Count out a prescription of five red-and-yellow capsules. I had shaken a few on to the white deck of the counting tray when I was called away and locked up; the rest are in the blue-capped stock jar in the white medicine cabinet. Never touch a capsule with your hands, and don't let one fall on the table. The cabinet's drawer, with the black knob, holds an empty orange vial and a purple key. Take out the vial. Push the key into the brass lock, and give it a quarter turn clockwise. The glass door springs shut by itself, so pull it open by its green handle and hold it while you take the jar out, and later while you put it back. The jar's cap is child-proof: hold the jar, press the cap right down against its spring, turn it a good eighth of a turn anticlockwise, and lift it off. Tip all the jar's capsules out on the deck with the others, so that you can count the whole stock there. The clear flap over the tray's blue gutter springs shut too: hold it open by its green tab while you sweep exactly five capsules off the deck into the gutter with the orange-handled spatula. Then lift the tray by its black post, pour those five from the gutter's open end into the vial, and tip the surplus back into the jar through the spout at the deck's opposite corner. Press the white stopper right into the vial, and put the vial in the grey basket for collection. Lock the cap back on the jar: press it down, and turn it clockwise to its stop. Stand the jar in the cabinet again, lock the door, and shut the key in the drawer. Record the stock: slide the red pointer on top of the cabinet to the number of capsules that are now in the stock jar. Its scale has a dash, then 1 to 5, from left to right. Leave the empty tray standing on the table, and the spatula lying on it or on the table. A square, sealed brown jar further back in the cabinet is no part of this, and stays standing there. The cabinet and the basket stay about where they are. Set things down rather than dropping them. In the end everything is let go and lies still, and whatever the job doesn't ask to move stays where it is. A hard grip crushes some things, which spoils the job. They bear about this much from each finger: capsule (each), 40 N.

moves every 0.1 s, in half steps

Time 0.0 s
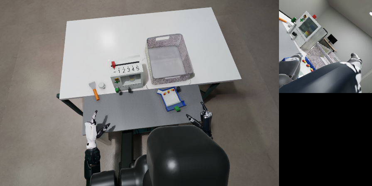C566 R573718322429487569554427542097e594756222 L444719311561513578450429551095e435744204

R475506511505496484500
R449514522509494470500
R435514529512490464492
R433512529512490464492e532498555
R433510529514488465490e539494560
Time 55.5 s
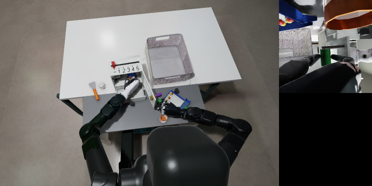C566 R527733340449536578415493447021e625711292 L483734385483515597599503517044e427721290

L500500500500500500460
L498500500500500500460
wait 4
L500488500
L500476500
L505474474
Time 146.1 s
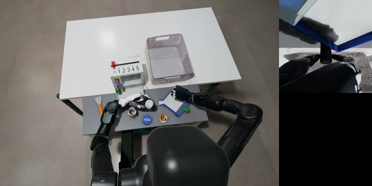C566 R557746364494578562401501489023e623681303 L508720332585494447550478583040e438738277

R500506498500500500535
R500506498500500500524
R500504500500500500506
hold
R500504498
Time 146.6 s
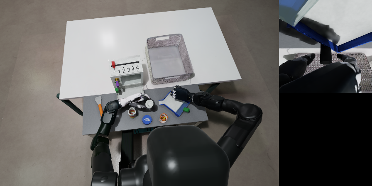C566 R557746364494578562401501489046e623681302 L508720332585495447551478583040e438738277

hold
R507492472
R512482447
R509468434490500506500
R503456438484502509500e536478462
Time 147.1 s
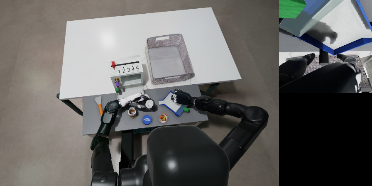C566 R557743354491581558401497488046e627679298 L508720332585495447551477583040e439738277

R498458456488502507500e525482471
R484454465488502507500
R474452465482502507500 Le510506498
R461438466481498511500 Le510506498
R473450481490498508500
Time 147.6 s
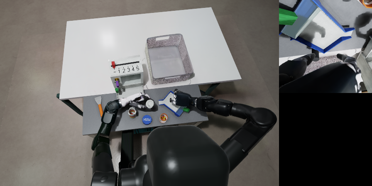C566 R551732346485588546401487491046e629673295 L508719332585496447551477583040e440739277

R473454485492498506500
R465450478486500507500
R455440472484498509500
R467454482490498506500
R465454482490498506500
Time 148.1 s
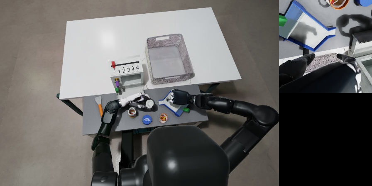C566 R544722341479591535402480495046e627668297 L508720332585495447551477583040e440739277

R459450478484498509500
R449442474483496511500
R463458484492498506500
R461460482490498506500e477468513
R453454476484498509500e473466515
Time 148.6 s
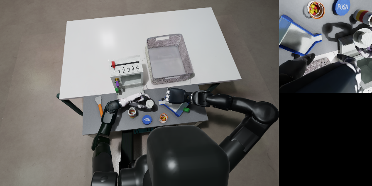C566 R535712336472594521404471500046e624663299 L508720332585495447551477583040e440739277

R445444477484498509500
R461458486490498508500
R458466488490498508500
R457472484486500509500
R457476484486500507500
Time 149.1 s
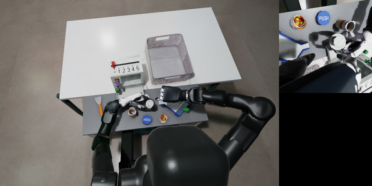C566 R525704332464593508407464504046e618658303 L508720332585495447551477583040e440739277

R463480486488500507500
R474486493492500504500
R482500495494498502500
R484510497496500502500
R486514495
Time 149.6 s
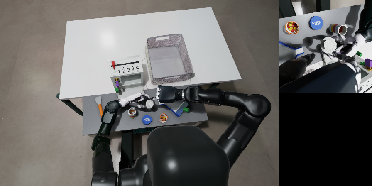C566 R519702331462592504408461507046e615658306 L508720332585495447551477583040e440739277

R488516495496500502500
R488514493494498504500
R488514495494498504500
R488514495
R492510496
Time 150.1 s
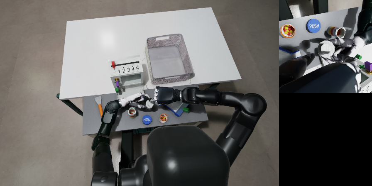C566 R517705330460591500409460507046e613661308 L508720332585495447551477583040e440739277

R496506498
hold
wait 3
R494514500498502500500
R488522501498504500500
R486528497
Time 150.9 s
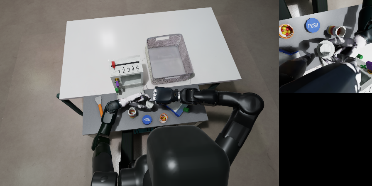C566 R515708331459591501409459509046e612662309 L508720332585495447551477583040e440739277

R488524493
R490520496
R492518496
R492516498498500498500
R494516496
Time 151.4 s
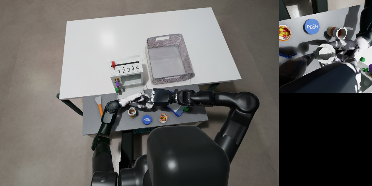C566 R513712330460592500409460509046e610665311 L508720332585495447551477583040e440739277

R494512496
R496512498
R498508498498500500460
R500504498498500500460
R500500500500500500472
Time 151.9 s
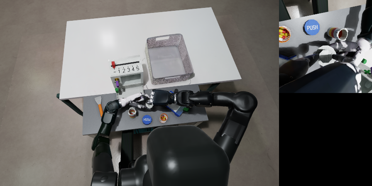C566 R512714330460592500409460510024e609666312 L508720332585495447551477583040e440739277

R500500500500500500480
R500500500500500500480
R500500500500500500480
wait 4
L500500500500500500526
L500500500500500500526
L500500500500500500522
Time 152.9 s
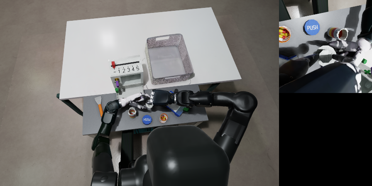C566 R513714330460592500409460510024e609666311 L508720332585495447551477583054e440739277

L500500500500500500507
hold
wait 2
R523490485494504498490 L475502515
R545480472486508493490 L453504530
R557492473478516489490 L433498527510488508507
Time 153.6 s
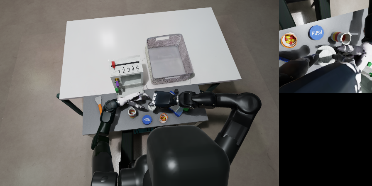C566 R517713326463593493408464516024e612664309 L504721335585495447551478583057e438738277

R555504480475520485490 L421492518519478517507
R551520482473522483490 L420488496525476521508
R547526484473520483490 L425492483523476521506
R543532486471520485490 L429490471523476521506
R541536486469522485490 L431492469523474521505
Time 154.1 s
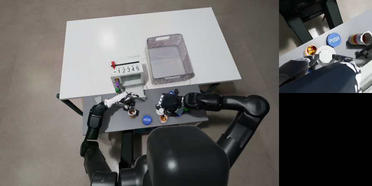C566 R528719321473593475409484539024e616662305 L487717333592518466538467586064e424736269

R537540490471520485490 L437494469521476521500
R530540491477516487490 L447496472515480517500
R522536493480514489490 L457498478511484515500
R512522497488508493490 L473500487508492508500
R506520498494504496490 L476500491506494506500e493502480
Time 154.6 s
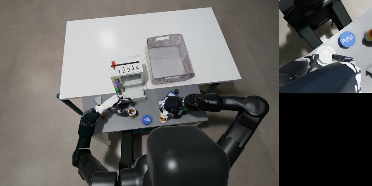C566 R534727320477590463414499551024e617663305 L478715328593531481531461587064e416735259

R502522500 L478498491508492506500e497504482
R500522498 L480496491508492506500
R500520500 L482498491506494506500
R500518500498500500490 L482498493506494506500
R502518500 L482498493506494506500
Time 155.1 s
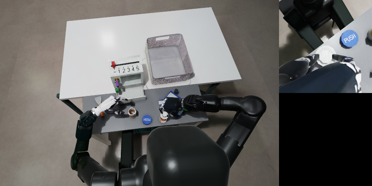C566 R534731320478590462414500551024e616666306 L474715326592537488528457586064e415736255

R502516500498502498490 L482498493506494506500
R500512498 L484498495504494504500
R500506500 L490500498
L496502500
Re496492502
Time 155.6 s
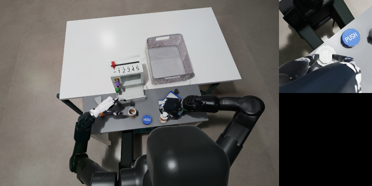C566 R534733320478590462415501552024e616667307 L472714325592538491527456586064e413735253

Re496492502
hold
R496496498
hold
hold
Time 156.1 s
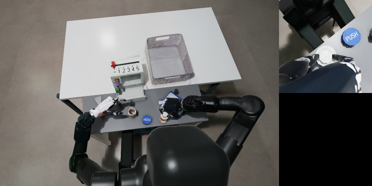C566 R534733320478590462415502552024e616666307 L472714326592539491527456586064e413735253

hold
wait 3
R500506498
R500512498498500500490
R502518498
R502520498
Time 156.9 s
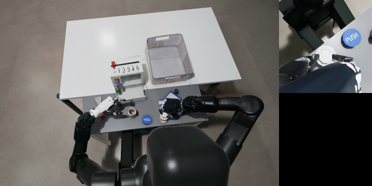C566 R534735319478589461415502552024e615667308 L472714326592539491527456586064e413735253

R502520500
R502516500
R502516502
R502518502
R502516500e492498506
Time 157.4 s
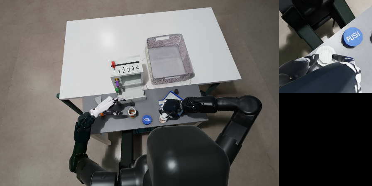C566 R534738319477589461415501552024e615669308 L472714326592539491527456586064e413735253

R502518500e492498506
R502518500
R502516502
R504522500
R500500500500500500490
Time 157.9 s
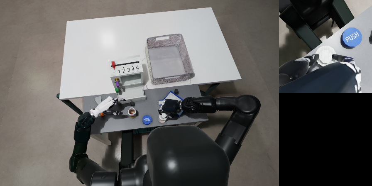C566 R533739320476589462414499552024e614668309 L472714326592539491527456586064e413735253

R500500500
hold
R502504502
R502496500
R502490500
R502484502
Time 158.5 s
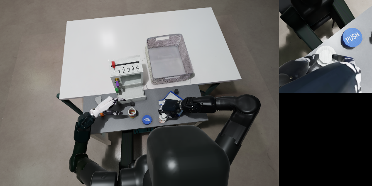C566 R533738319477589461414501552024e614668309 L472714326592539491527456586064e413735253

R502482504
R502480504
R502480504
R502486502
R502492502
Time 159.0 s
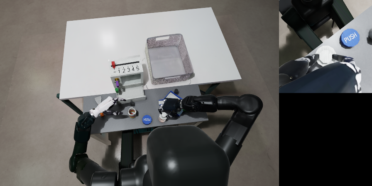C566 R533735320477589461414500552024e614665308 L472714326592539491527456586064e413735253

hold
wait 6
R502480502502502500490 L502508496514500511500
R502458504502506500490 L504514494527502521500
R513446529506514498490 L506512492527504521500
R522444551508520496490 L506510494523504519500
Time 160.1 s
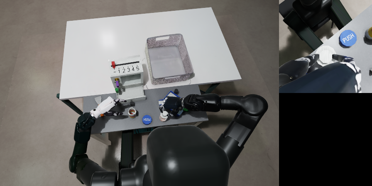C566 R534728321476589462417501556024e615661306 L472717325586551498533448579065e413735252

R527444561508524496490 L506510494521504517500
R518462545508516498490 L506504494514502511500
R518466547508514498490 L506504494512502509500
R522466555506518496490e499468488 L506508494515504513500
R523456569508524498490e495462488 L506510494519504515500
